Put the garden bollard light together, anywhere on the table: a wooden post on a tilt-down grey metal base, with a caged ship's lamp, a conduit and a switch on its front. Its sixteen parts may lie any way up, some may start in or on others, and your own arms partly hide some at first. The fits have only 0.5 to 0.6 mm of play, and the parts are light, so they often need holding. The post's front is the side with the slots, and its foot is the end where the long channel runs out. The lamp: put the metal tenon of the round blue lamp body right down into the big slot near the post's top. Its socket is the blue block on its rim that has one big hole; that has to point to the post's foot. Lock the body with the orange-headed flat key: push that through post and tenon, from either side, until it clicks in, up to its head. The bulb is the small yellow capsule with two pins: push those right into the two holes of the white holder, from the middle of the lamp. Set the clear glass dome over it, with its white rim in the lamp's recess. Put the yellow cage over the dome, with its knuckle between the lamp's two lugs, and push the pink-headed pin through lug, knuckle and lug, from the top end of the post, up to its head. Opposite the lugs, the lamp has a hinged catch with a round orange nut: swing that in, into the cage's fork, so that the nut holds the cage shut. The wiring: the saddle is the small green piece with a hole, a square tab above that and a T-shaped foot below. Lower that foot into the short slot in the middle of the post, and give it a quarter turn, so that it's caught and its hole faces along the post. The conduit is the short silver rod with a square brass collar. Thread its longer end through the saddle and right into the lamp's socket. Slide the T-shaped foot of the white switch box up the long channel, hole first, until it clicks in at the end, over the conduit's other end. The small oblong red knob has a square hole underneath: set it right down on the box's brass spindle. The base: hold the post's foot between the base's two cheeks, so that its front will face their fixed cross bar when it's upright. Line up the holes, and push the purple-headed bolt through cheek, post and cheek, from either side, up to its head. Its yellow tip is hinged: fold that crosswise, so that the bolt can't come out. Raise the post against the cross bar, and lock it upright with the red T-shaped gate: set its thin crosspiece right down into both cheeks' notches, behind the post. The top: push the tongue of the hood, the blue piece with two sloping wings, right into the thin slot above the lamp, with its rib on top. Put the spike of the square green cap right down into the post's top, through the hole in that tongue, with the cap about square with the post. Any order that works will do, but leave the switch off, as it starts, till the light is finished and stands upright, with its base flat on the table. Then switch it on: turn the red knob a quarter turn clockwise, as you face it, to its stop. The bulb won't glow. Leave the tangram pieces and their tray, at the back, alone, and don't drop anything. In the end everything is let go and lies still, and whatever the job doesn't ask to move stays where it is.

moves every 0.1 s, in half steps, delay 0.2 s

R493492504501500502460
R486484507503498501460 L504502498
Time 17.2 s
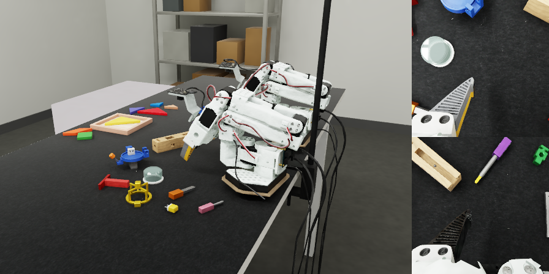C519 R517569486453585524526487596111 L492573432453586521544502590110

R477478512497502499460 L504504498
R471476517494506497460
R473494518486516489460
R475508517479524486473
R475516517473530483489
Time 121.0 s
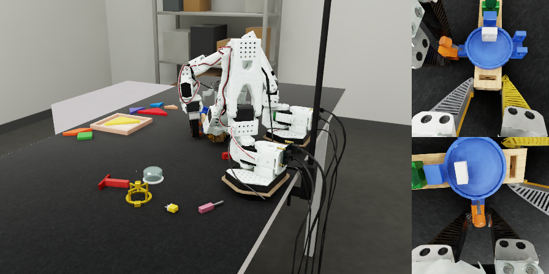C519 R495578477509600497514496401013 L509579473482572567597503522025

R521504496497490495490 L493504495
R520504499498500496490 L493504495
R519504501500510496490 L493504495
R520504499499502494490 L493504495
R526506498496494493490 L495504494
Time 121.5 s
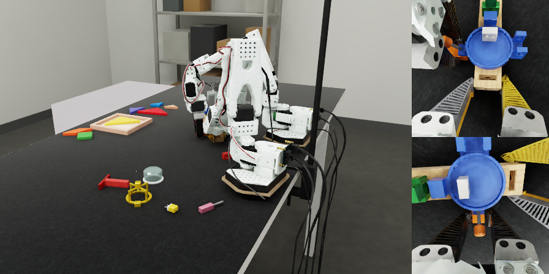C519 R497578477507600497516496401013 L509579473482572567597503522025

R527506500497502490490 L493504495
R523506501498512492490 L493504495
R525506501499506494490 L493504495
R527504500496498493490 L493504495
R529506499496500488490 L492504493497496499490
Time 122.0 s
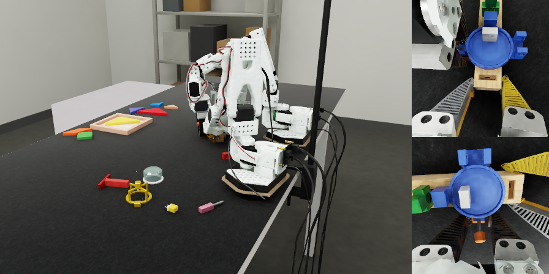C519 R499578477505600497516497401013 L509579473482572567597503522025

R528508497495502487490 L490504494497494499490
R523508497495502487490 L490504494497494499490
R523508497495504487490 L490504494497494499490
R523508497495504487490 L491504496497494499490
R523508497495504487490 L492504493497494499490
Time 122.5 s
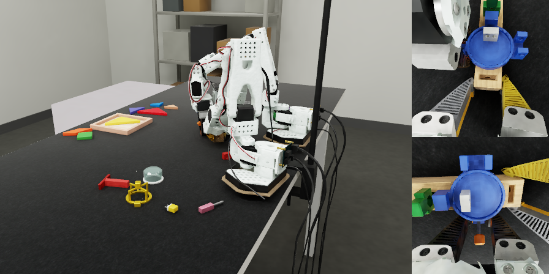C519 R500578478505600497516497401013 L509579473482572567598504522025

R523508497495504487490 L490504494497494499490
R523508497495504487490 L490504494497494499490
R521508498496504488490 L492504493497494499490
R519506497497502490490 L491504496497494499490
R517506498497502490490 L490504494497494499490
R515506499498502492490 L492504493497494499490
R517506498497502490490 L490504494497494499490
R510502497499500494490 L494502497497496499490
R505500497499500498490 L498502501500500500490
R501500497500498500490 L501500502500502500490
R498498496 L503500501
R498498496500498500514 L501500502500502500490
R496498497501498502508 L501500502
R495498498501498502505 L505500502500504500490
R487498500501496506500 L511500503500506500490
R487496500501496506500 L507502501
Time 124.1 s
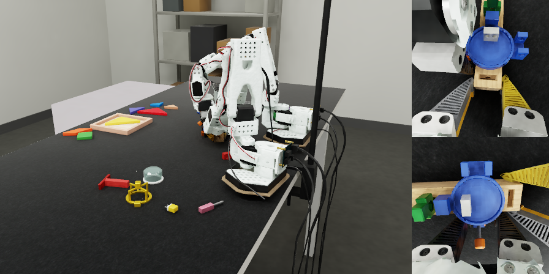C519 R501578478508600497515495401022 L509579473483572567598504521025

R488496499501496506500 L505502502
R488498499501496506500 L505502502
R487498500501496506500 L505500502
R487498498501496506500 L505502502
R487498498501498506500 L505502502
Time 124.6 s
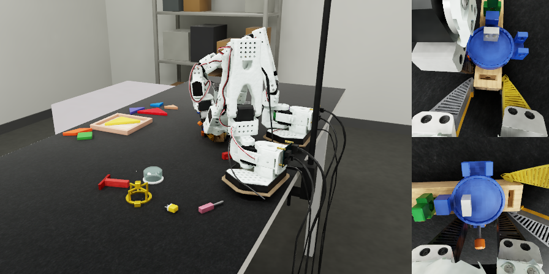C519 R501578478508600497516495401021 L509579473483572567598504521025

R488498499501498506500 L505500502
R490498498501498506500 L505500502
R490498498 L505500502
R493498499 L505500502
L505500502
L495490512508500503514
L484480522515496503511
L486478521513496504508
L490480519512500505500
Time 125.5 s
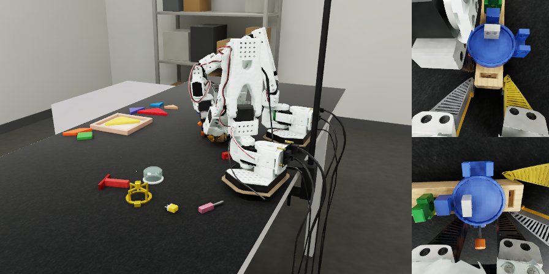C519 R501578478508600496516495401021 L508579473482573566597504523033

L492478520512500505500
L495478521513500504500
L495478521513500504500
L495478521513500504500
L495478521513500504500
L494480519511500503500
L496484518511500503500
L498488513508500503500
L497490511
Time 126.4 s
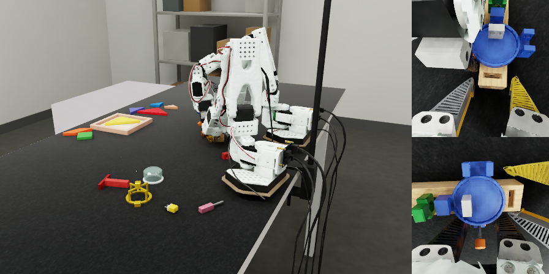C519 R501578478508600496516495401021 L508579473482573566597504523034

L497492506
L498494505
hold
hold
hold
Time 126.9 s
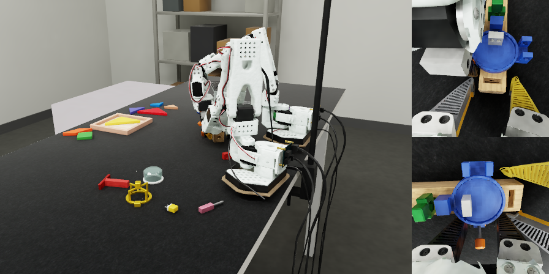C519 R501578478508600496516495401021 L508578474481571568597504522034

hold
R501474502 L506494486497500499500
R502448504499502498500 L509488470495500498500
R498434522503542505500 L501486454485494497500
R494430541507584514500 L490478451481488494500
R497438551508596516500 L478470453481480494500
R501446554507596519500 L473468453480476492500
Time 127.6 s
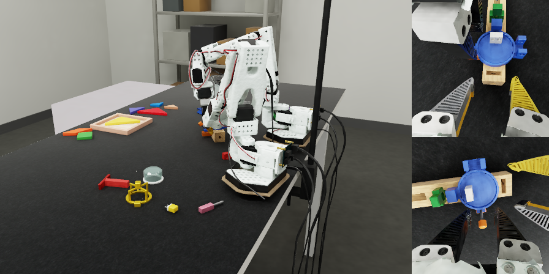C519 R501566481504600497489498401021 L507572468479572566597504526034

R510454554506598515500 L455470453470464486500
R514458553503598514500 L438470455463454481500
R520464552501598511500 L428480465463452476500
R529470551498598510500 L424492474466454473500
R534476548498598510500 L440502479475466477500
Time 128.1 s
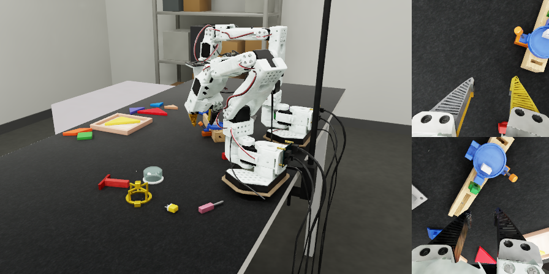C519 R502555493492600504416496446021 L493564458472589537583503555034

R536480544496598509500 L456504485482476482500
R543488539494598505500 L482508487486488487500
R549494533490598503500 L498506492494496492500
R551496530490596503500 L505508493495498494500
R552496527493598504500 L507508492495500494500
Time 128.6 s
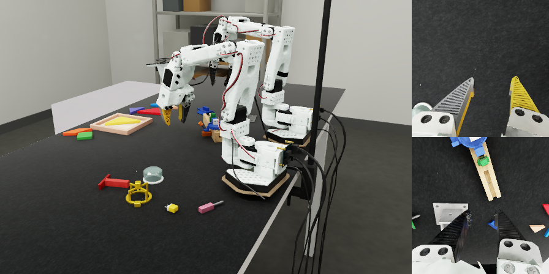C519 R509551503491599508404489524021 L483563456476595522572502569034

R556500521490598503500 L507508492495500494500
R558502517489598501500 L507508492494498492500
R557504515493598504500 L504506495495498496500
R557506511494598505500 L501502497
R558510504493598504500
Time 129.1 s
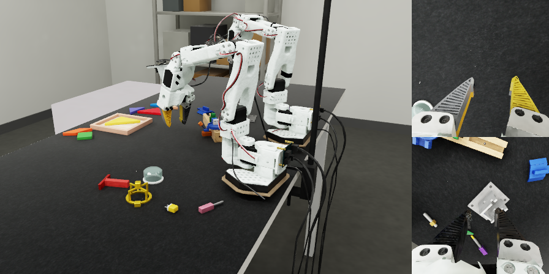C519 R522551510495600508459491591021 L483564455478595520572502569034

R558514499493598504500
R555518494493600504500
R554520488495598503500
R552524480495598503500
R551526476495600503500
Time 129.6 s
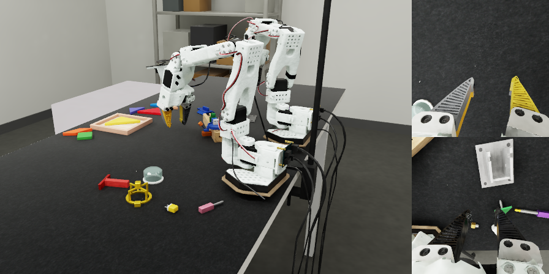C519 R537555509498600504554498584021 L483564455478596519572502570034

R546530472495598503500
R544534468495598503500
R539538462495598503500
R534542457495598503500
R528540458495590503500
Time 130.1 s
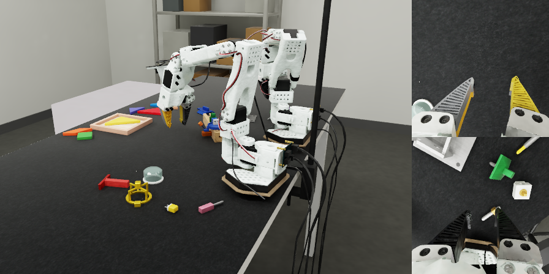C519 R548563502499600502600501509021 L483564455479596519572502570034

R522538459495584503500
R516532469496564502500
R510524477496544502500
R504510487498524501500
R503502494500508500500
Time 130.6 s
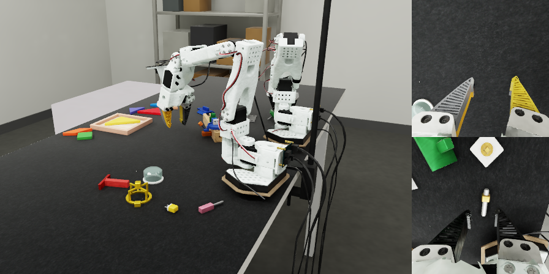C519 R553572494498600500587501450021 L483564455479596519572502570034

R504500498
R503502496
hold
hold
hold
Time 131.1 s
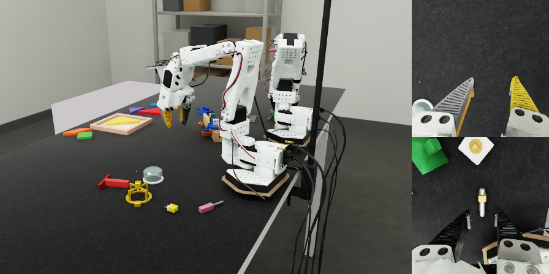C519 R553572493498600500584501445021 L483564455479596519572502570034

hold
hold
hold
R508506512
R515514524500496500500
R508522512496498500500
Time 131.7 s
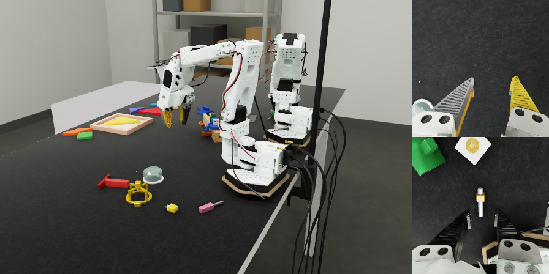C519 R554573494498600500582501443021 L483564455479596519572502570034

R502524499496498500500
R501522493
R501518493
R502512495
R503508492
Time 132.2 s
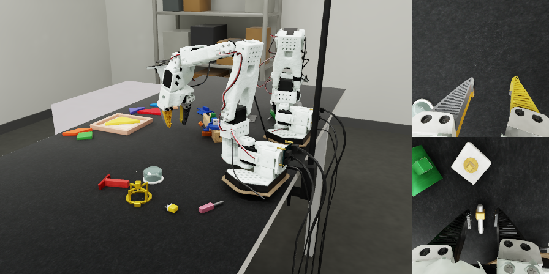C519 R555578496498600500583501444021 L483564455479596519572502570034

R502504495
hold
hold
hold
R500500500498500501480
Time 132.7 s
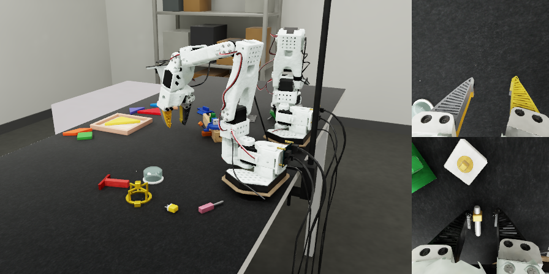C519 R556579495498600499583501444021 L483564455479596519572502570034

R500500500498500501480
R500500500500500500490
R500500500500500500491
R501500502500500500491
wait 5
R493486504498496501491 L508502512503482494505
R483472511498490501491 L513504525505466488505
R457470543502474499491 L518504534508446485500
